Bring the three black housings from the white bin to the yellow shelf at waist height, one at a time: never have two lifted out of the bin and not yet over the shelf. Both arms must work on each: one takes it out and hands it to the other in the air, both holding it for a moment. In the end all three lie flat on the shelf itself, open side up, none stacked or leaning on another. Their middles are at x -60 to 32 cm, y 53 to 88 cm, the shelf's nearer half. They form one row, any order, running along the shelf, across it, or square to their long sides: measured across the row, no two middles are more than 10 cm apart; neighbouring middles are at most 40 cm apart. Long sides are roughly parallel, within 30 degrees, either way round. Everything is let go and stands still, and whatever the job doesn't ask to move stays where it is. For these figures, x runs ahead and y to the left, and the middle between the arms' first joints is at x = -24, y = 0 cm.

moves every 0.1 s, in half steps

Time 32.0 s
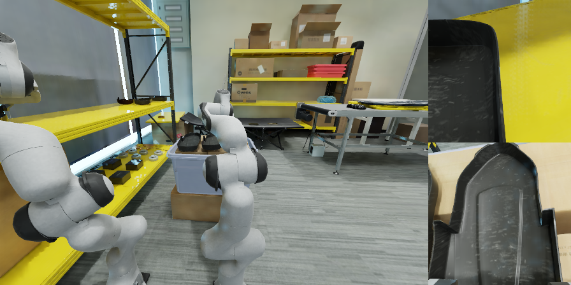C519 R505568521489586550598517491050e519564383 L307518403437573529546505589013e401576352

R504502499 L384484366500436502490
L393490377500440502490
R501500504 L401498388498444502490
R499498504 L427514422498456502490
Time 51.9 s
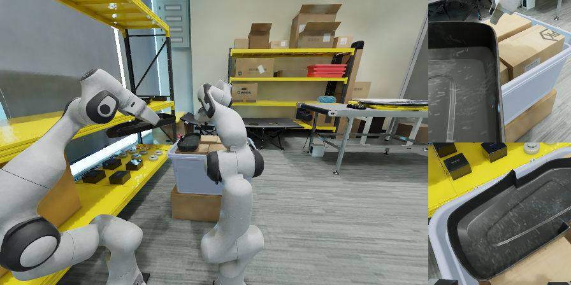C519 R482556513455585525562510578049e520565394 L429537445541568561579507439014e376589339

R460538512496572499500 L349400565490434502490
R461538516496572501500 L343404562490432501490
R461538518498572502500 L334418554490428501490
R461536520498572502500 L328430545490426499490
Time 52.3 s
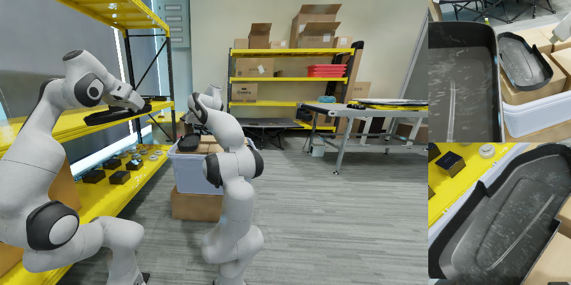C519 R475560516463585536583514553049e519565390 L409525450522569569593506463014e383584342

R461534520500572500500 L319448532490422499490
R460532522500570500500 L317462521492420499490
R467528521502566500500 L314476513492418499490
R470524524502560500500 L313484507494416499490
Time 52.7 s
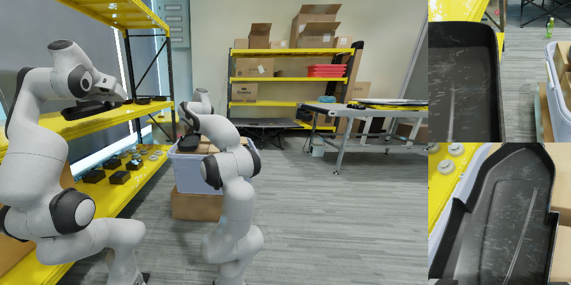C519 R467566519478585547597517516049e516565389 L378519452492570571600505506014e391579347

R478520525502550500500 L314490501494416499490
R484516528502540500500 L314492497494416499490
R494512527502526498500 L317492493494418497490
R500506526503514496500 L318490489496418497490
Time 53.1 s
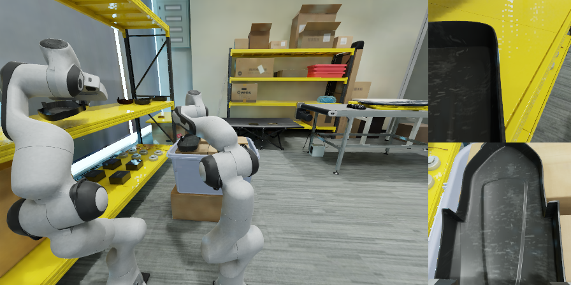C519 R464568520485586550598519497049e515565390 L351518448466571561589504545014e398577351

R505502523503508496500 L319488481496416499490
R507498521505504495500 L320488475496416499490
R507498519505504495500 L324490462496416499490
R507498519505504495500 L325490450496416499490
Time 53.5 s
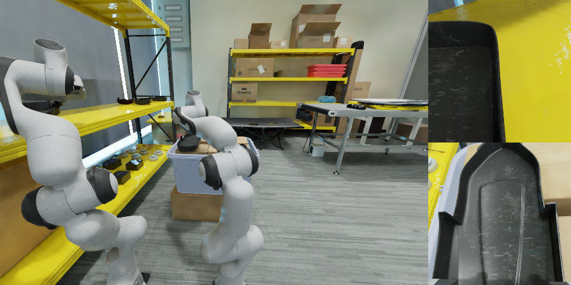C519 R464568521487585551598518495049e515565390 L326518441445572542564504577014e401572359

R504500517 L329492436498416500490
R500500514 L331492426498416500490
R499498510 L347504429498424502490
R497496506 L360516435496430501490
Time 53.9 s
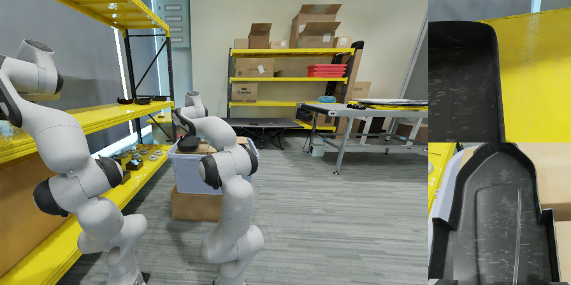C519 R465569522488585552598517494049e515565391 L303519429433572519530503595014e401569367

R498494502 L399536459496448501490
R500496500 L431552478496464501490
L460552494496480501490
L478550499498488502490
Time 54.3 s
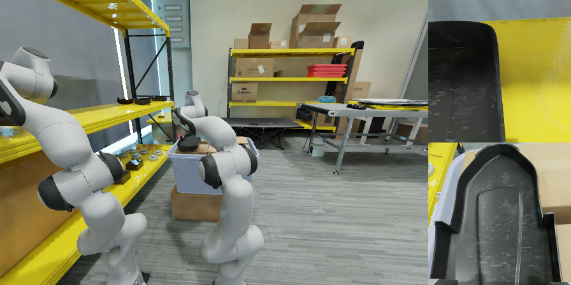C519 R465568523488584552598517494049e515565392 L293524425431572506513504599014e400568371

L488542498498494502490
R501502496 L495536495
R501502496 L499526494
R501502496 L501520492
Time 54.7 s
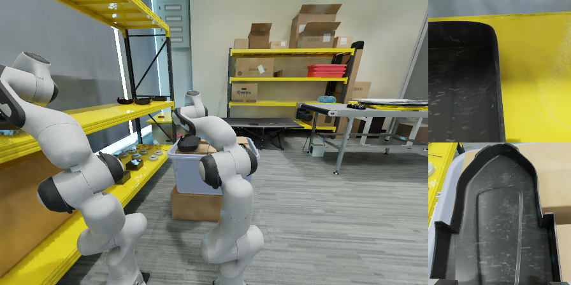C519 R465568523488585552598517494049e515565392 L292527426431572506513504599014e401568370

R501502496 L499516494
L499516496
L498516498
L496516497
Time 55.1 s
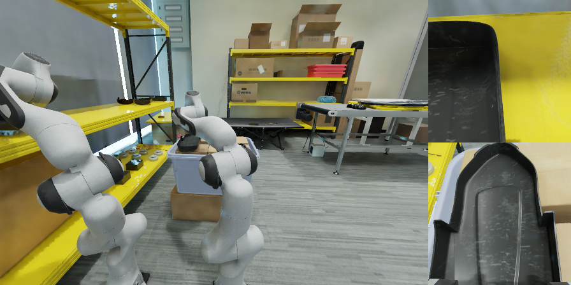C519 R465568523488585552598517494049e515565392 L292528425431572506512504599014e402568369

L498514498
L500508498
L502502498
hold
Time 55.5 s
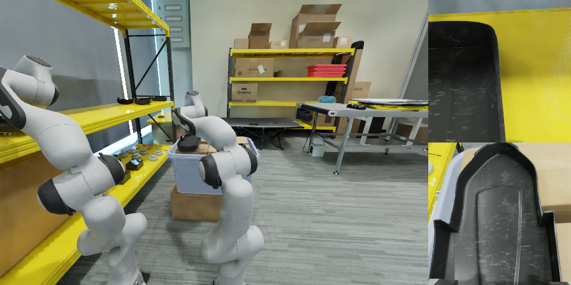C519 R465568523488585552598517494049e515565392 L292529425431572504511505599014e402569368

hold
hold
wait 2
R512512502 L498500502500500498530
R523526505 L498500502500500498530
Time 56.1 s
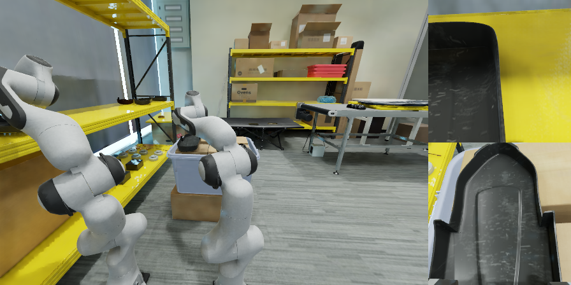C519 R465569523489585552598517494049e515565392 L292529425430572504511505599025e403569368

R543548512504502499500 L498500502500500498528
R558566519506502499500 L498500502500500498507
R558564515506500499500
R556570514506498499500 L508490501
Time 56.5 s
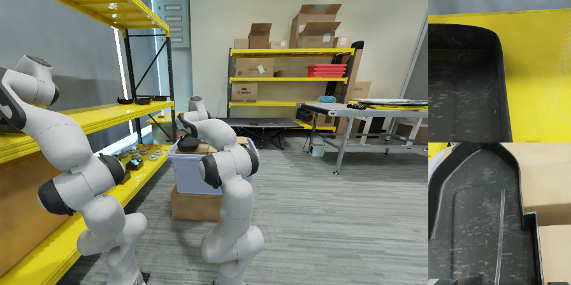C519 R471577527490585552598516492049e515565391 L292529425430572504511505599044e403569368

R550572516506498499500 L518478501
R539562512506496499500 L520474499
R528560514506496501500 L539456498
R518552515506496501500 L549448499
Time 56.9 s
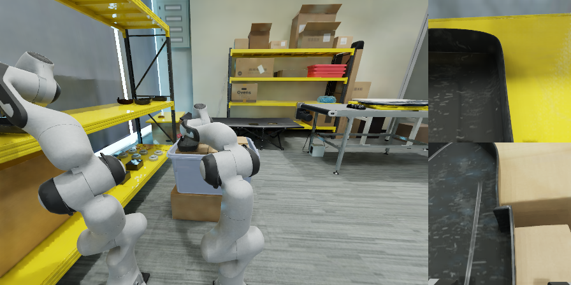C519 R475586531491584554598516491049e516565391 L296525424430571505511504599044e403569369

R512544514506496501500 L549446499
R510536514 L544448501
R508528513 L534456503
R508522515 L524462504
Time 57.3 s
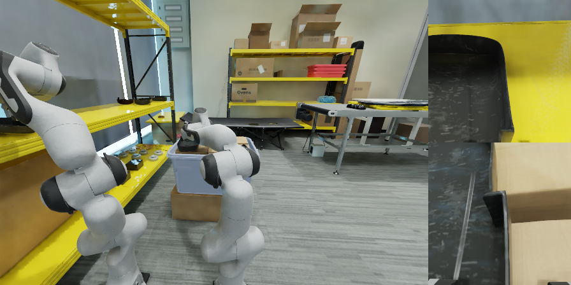C519 R476591532491583554598516491049e516565391 L303519423430571505511503599044e404568369

R508518515 L517468507
R508514515 L511476508494500497500
R508512515 L509478507494502497500
R508510513 L509480507494502497500
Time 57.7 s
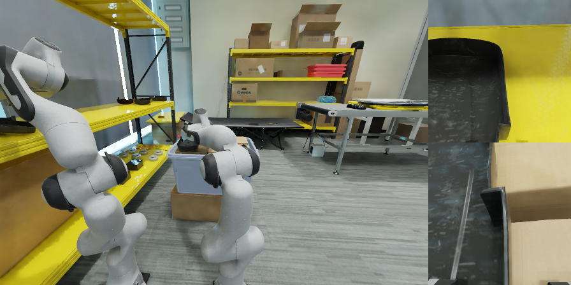C519 R475592532491583554598516491049e516565391 L306515424429571505510503599044e403568371

R508508513 L510480503494502497500
R508508511 L510480503495502495500
R508508511 L508482503495502495500
R507508509502496500460 L503486505494502497500
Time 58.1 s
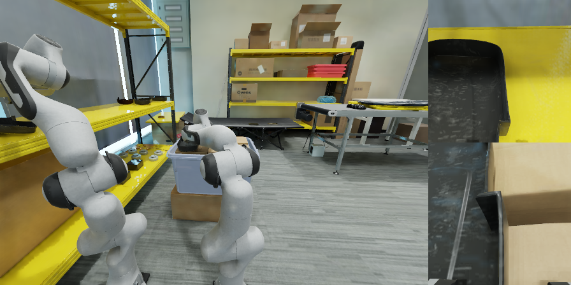C519 R476593533491583555598516493042e516565392 L308513423430571505510502600044e403568372

R503506507500498500460 L499490506494504497500
R498502502500498502465 L499494506492504497500
R496498499500500502487 L497494504492504497500
R496498499500500502494 L497494504492504497500
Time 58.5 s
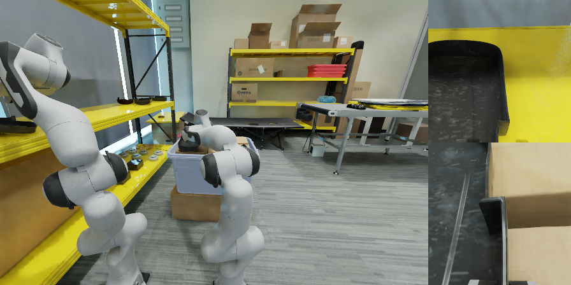C519 R477593534491583556599515493006e516565392 L308512424430571505510504599044e402567373

R496498497500500502494 L497494504494502497500
R496498497500500502494 L497496504
R496498497
R496500497
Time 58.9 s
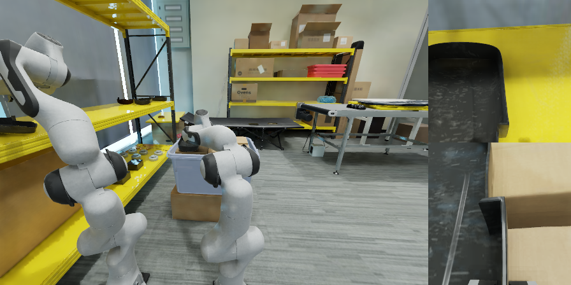C519 R477593534491583556599516493006e516565392 L307512424430572503511506599044e401567375

R496500497
R496500497 L504502499
R496500497 L504502499
L504502499
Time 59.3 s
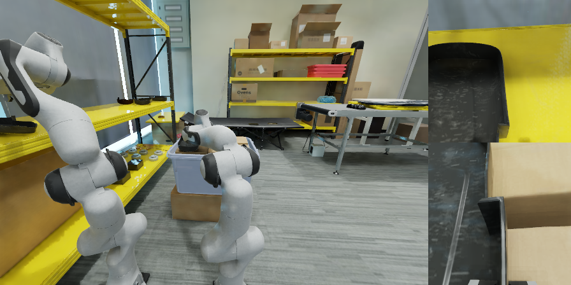C519 R477593534490583556598516493006e516565392 L307511424430572503511506599044e401567376

L504502499
hold
hold
hold
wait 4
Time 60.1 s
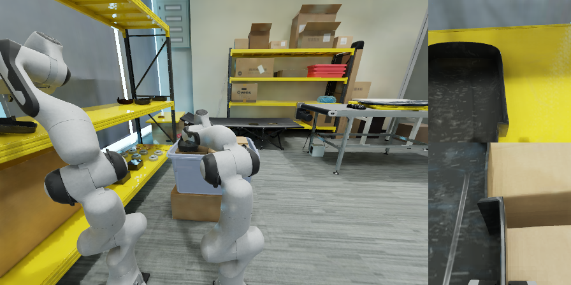C519 R476593534490583556598516493006e516565392 L307511424431572504511506599044e401567375

hold
hold
L500504502
L498504502
L498504502
L498504502
L498504502
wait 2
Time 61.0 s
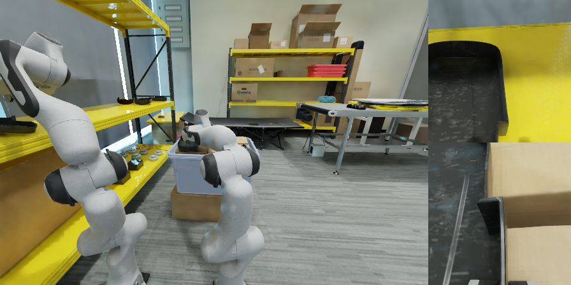C519 R476593534490583556598516493006e516565392 L308512424431572504511506599044e401567375

hold
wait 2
R503474496 L522500515502512500507
R503450492 L546502533500524500507
R506400485 L589504566500546500506
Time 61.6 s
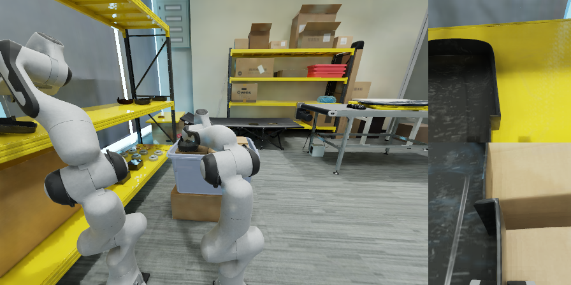C519 R477591533490582556598516493005e516565392 L311512427432573508517506598048e402567374

R507358479498498500495 L622506589500564500500
R507338465498482500495 L645508600500576500500
R507336454500464500495 L653512600500580500500
R506384448498446500495 L652516591500580500500
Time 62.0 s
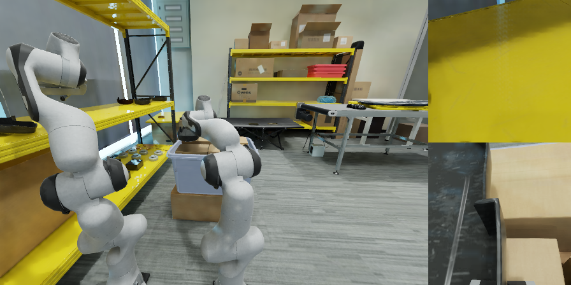C519 R478571527484583553598517503005e517565389 L332513442440573532552506585048e404569367

R506430444498438498495 L649518587500580500500
R502470444498432498495 L646522576500580500500
R500490443498430498495 L646524568500580502500
R499496439498428498495 L645528556500582502500
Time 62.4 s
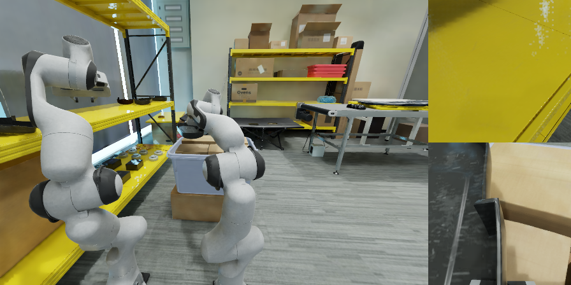C519 R479566519467584544592518536005e519565386 L356516454458574553582506557048e403572359

R500498433498428498495 L649530544500582502500
R500496429501428496495 L649534532502582500500
R501494427501428496495 L650536522502580500500
R501494427500428498495 L650540510502580500500
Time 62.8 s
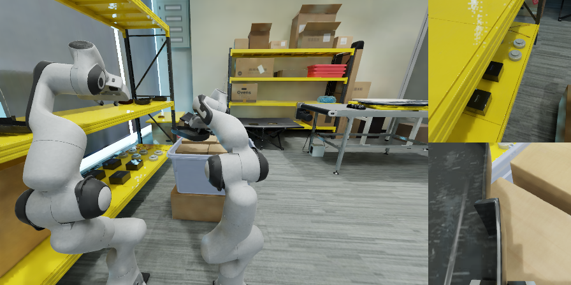C519 R479567509455585528573517566005e521564384 L380520459483574565598506519048e397576352

R498494429500428498495 L652544500502580500500
R500492431500428498495 L651546488504582501500
R500490433500428498495 L653548480504582499500
R499486435500428498495 L652552468504582499500
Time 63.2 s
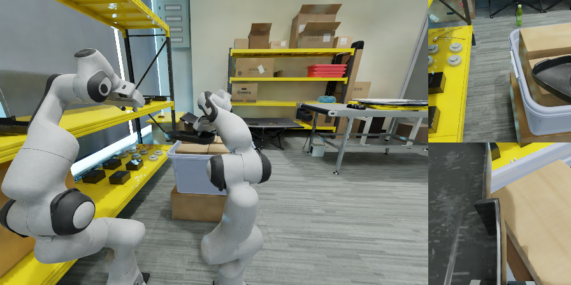C519 R480568498448585508544518588005e523564383 L404527458511574566597506478048e389580347

R499484437501428496495 L652554460504582499500
R501486441501428496495 L652556454504580499500
R500486445501428496495 L653556452505580497500
R499488449501428496495 L653556450503580496500
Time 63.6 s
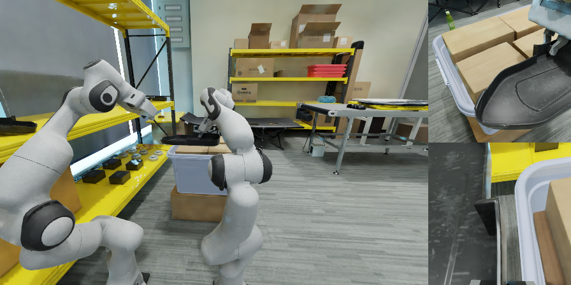C519 R481568487450586489509517598005e524564384 L428535451537573557580506440048e379583344

R499490455501428496495 L653556450503582496500
R498492461501434496495 L640552454503576496500
R499492467501438494495 L627546458503570496500
R499492478501450494495 L602534467503556496500
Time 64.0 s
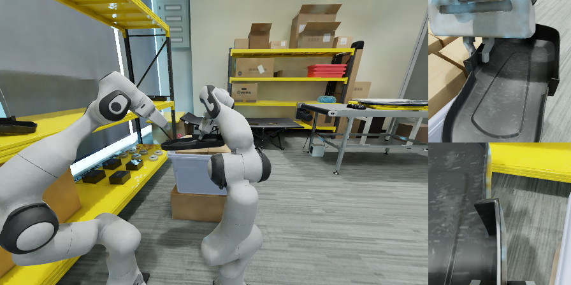C519 R480568478455586474476517595005e523565386 L449544443556573539553505415048e370584347

R502492484501460492495 L583524474502546498500
R504494499501474492495 L553510486502530498500
R507494507501486492495 L531498496500518498500
R508496511501494490495 L518490505500510498500
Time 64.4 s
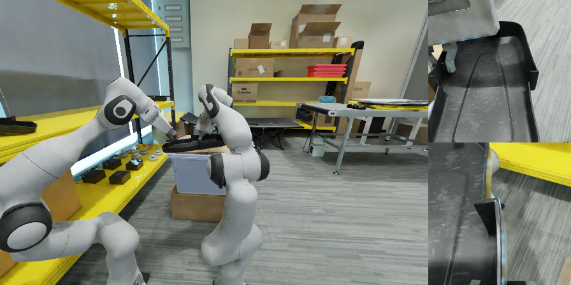C519 R480568475458585468464516592005e523565387 L456548440562572531540505409048e366584349

R508496513501496490495 L513488508500506498500
R508496513501496490495 L511488508
R508496513501496490495 L511488508
R508496513501498490495 L511488508
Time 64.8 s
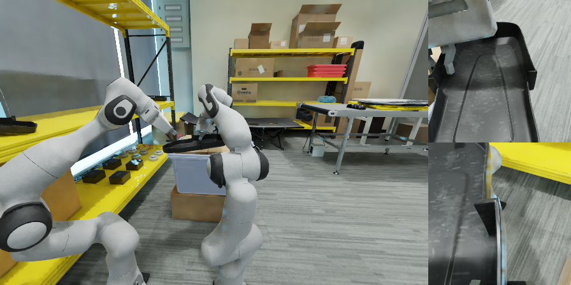C519 R480568476460586467463517591005e522565388 L457547440562572531539506408048e366584349

R504494511501500492495 L509490507
R503492507 L505490507
R502494502 L501490504
R502496498 L498492502
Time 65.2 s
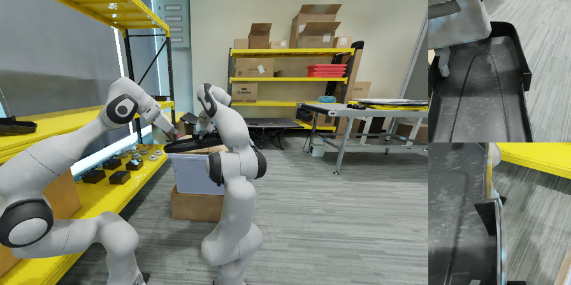C519 R481567477463587468463518591005e521565391 L458546441563572530538505408048e366583351

R501498496 L496494499
R501500496 L496498497
R501500496 L497502495
R501502496 L497504495
